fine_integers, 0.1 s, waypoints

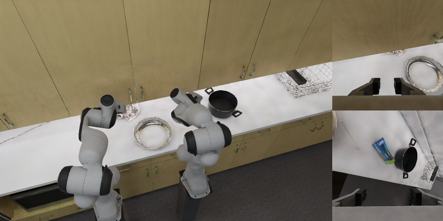R 336 -413 302, 3 -58 -81, 41 -74 54, 78. L 393 155 401, 46 4 -89, -14 -98 -11, 25. Camera -616 84 1541, 62 -18 -76, -28 -96 0
33558,-41257,30198,24656,5342,-1368,7800,39338,15497,40053,-29663,2455,-7185,2479

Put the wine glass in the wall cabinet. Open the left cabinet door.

33848,-49764,29045,18700,10139,-3747,7800,42894,3145,46658,-29129,3458,-12728,2564
